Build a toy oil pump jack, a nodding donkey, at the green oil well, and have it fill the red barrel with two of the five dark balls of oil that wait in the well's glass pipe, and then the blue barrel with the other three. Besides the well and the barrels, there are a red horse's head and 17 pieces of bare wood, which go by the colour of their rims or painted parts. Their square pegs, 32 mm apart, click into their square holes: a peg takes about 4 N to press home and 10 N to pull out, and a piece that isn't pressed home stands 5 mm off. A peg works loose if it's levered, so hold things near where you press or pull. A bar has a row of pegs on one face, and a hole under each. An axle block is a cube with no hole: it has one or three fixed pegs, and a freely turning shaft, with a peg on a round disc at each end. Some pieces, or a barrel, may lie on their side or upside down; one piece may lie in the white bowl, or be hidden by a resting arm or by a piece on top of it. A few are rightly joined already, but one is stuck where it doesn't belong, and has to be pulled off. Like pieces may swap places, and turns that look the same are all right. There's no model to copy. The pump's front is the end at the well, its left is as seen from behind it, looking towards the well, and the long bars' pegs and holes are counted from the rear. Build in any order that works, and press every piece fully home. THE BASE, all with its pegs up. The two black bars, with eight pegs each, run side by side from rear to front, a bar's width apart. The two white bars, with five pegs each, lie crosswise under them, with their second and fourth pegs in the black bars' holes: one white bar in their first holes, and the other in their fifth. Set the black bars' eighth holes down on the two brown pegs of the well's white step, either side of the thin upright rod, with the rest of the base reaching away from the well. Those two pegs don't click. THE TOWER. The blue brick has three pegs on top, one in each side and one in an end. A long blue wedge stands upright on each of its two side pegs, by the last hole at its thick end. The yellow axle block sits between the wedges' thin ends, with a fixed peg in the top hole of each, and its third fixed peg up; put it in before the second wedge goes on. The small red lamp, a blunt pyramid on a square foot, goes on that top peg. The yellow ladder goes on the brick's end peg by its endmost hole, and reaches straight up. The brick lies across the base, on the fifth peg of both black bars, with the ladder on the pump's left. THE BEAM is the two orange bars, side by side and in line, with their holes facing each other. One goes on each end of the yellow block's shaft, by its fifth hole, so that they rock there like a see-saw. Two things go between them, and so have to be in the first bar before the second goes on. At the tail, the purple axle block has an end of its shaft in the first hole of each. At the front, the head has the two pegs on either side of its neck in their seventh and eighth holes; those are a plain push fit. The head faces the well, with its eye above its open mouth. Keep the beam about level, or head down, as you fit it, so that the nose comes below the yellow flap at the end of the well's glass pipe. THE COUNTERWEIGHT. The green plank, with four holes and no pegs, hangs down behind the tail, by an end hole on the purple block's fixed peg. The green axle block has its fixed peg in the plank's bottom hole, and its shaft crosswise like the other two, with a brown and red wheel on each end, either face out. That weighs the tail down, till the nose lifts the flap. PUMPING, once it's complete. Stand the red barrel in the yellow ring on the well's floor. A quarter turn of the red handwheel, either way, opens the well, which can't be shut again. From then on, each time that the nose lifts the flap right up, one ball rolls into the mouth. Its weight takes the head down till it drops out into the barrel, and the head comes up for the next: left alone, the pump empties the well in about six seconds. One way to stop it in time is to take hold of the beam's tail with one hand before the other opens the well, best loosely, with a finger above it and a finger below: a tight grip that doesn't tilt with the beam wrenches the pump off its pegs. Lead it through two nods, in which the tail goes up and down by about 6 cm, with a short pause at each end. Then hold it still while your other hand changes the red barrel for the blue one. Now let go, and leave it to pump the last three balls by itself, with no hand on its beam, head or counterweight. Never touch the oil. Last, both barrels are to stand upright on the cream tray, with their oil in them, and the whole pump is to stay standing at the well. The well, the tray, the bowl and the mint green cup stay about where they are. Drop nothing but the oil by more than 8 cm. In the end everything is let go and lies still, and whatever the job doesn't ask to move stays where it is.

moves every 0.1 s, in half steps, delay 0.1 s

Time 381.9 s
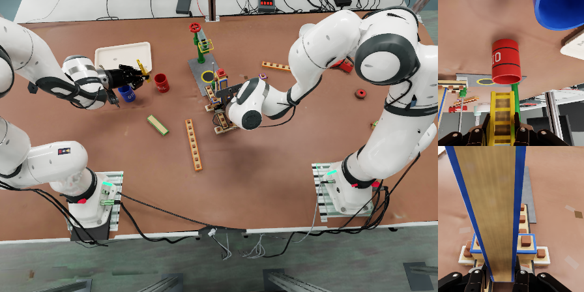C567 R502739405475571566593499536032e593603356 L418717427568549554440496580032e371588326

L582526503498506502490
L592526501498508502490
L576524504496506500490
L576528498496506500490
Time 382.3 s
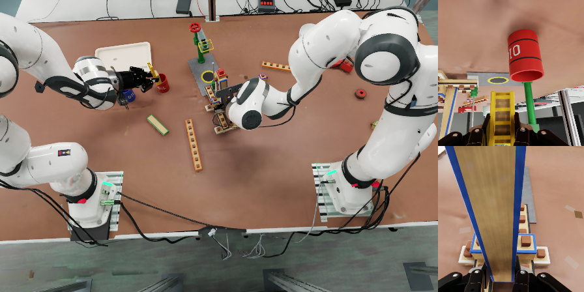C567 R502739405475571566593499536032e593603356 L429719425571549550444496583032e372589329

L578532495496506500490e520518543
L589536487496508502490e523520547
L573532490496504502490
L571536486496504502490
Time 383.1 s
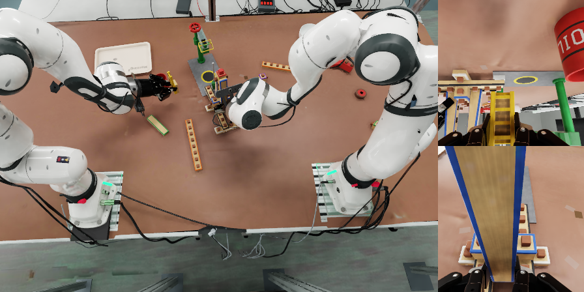C567 R502739405475571566593499536032e593603356 L449725416576549542453497588032e377592335

L574544476496506502490
L584546469496508502490
L570540476494506502490
L572542476494506502490
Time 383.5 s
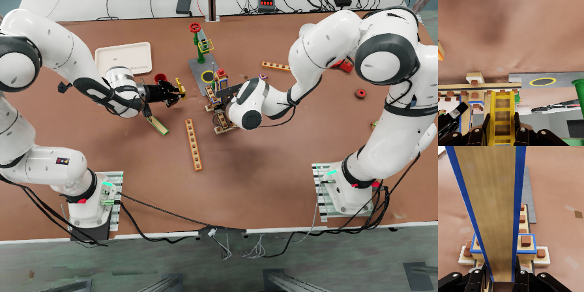C567 R502739405475571566593499536032e593603356 L458729411578549538458497591032e379594339

L567540478494504502490
L567540478496504502490
L565538480494504502490
L551532489
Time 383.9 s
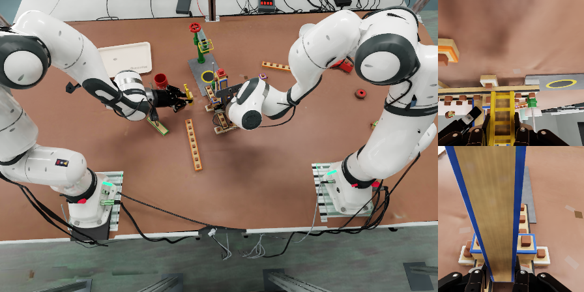C567 R502739405475571566593499536032e593603356 L466733406580549534462498593032e381597343

L544526495
L540524498
L540522498496500504490
L540520496
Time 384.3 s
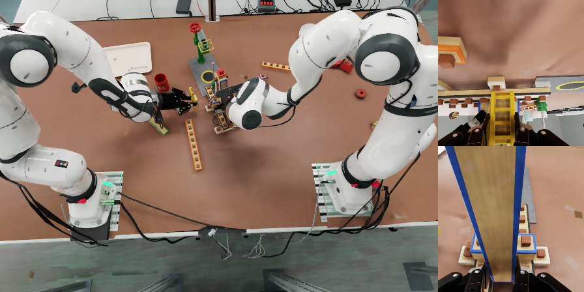C567 R502739405475571566593499536032e593603356 L470735404581550532464499593032e383599346

L538520498
L536520498
L530518498
L530518500
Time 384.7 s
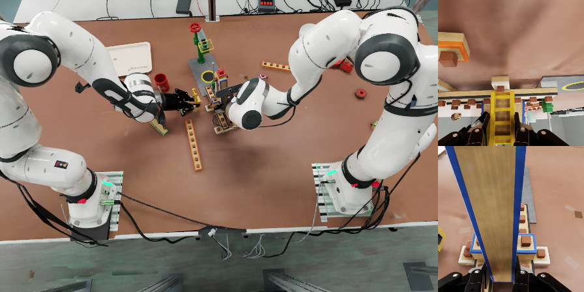C567 R502739405475571566593499536032e593603356 L474736403581550531465499594032e384600347

L530516504
L528514506
L524514505
L520514503
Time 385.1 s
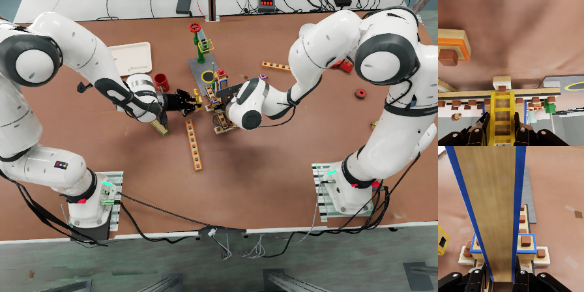C567 R502739405475571566593499536032e593603356 L475737403581550531465499594032e385600348

L518514503
L518514501
L516512501
L512510501
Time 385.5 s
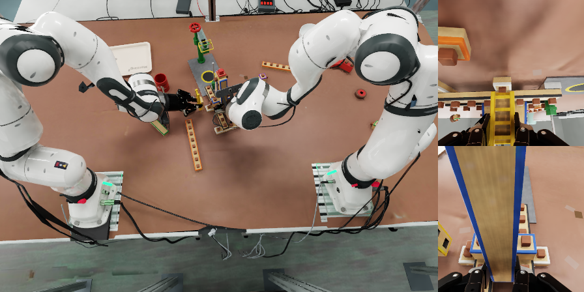C567 R502739405475571566593499536032e593603356 L477737403580551531464499593032e385601349

L506506502
hold
hold
L496496500
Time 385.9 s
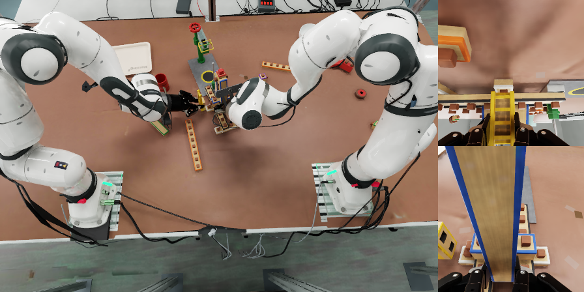C567 R502739405475571566593499536032e593603356 L478739403580551531464500593032e386602350

L496496500
L496496500
L496496500
L496496500
L496496500
L496496500
L502496502500502498490
L508494502
L514494505500502496490
L520494507
L520496505
L520498503
